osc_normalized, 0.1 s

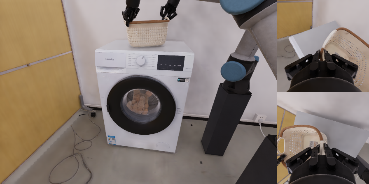R 505 -455 1005, 39 -5 -92, -86 -37 -34, 12. L 722 -259 999, 30 -44 -85, -53 -82 24, 15. Camera 528 641 1018, 13 -87 -48, -99 -15 0

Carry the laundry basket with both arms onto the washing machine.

[0.000, 0.000, 0.000, 0.000, 0.000, 0.000, 1.00, 0.001, 0.003, 0.000, 0.000, 0.000, 0.000, 1.00]
